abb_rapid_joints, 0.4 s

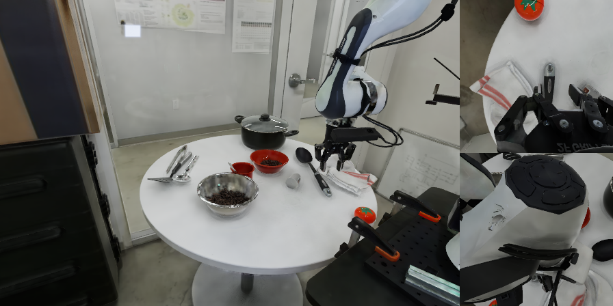R joints -13 29 -6 -139 9 167 4, 435 -167 102, -3 0 -100, 50 87 -2, 53. Camera 27 546 520, 74 -51 -44, -56 -83 1
MoveAbsJ [-12.7,29.5,-6.3,-139.2,8.5,167.3,4.2], vmax, fine, tool0;
g_MoveTo 53.1;

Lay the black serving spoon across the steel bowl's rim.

MoveAbsJ [-14.4,32.5,-4.7,-136.8,9.6,169.3,3.3], vmax, fine, tool0;
g_MoveTo 54.0;
